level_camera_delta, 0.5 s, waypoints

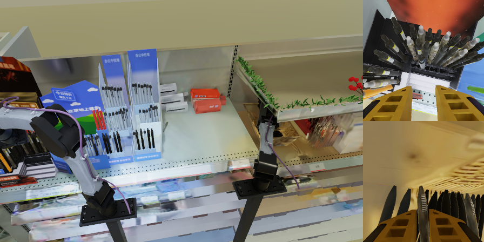R 567 971 1054, 56 81 -20, 13 -32 -94, 9. L -640 674 655, -23 83 51, 91 0 41, 22. Camera 1004, 0 66 76, 100 0 0

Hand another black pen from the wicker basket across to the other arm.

R498499514506500490495 L500500500500500500499
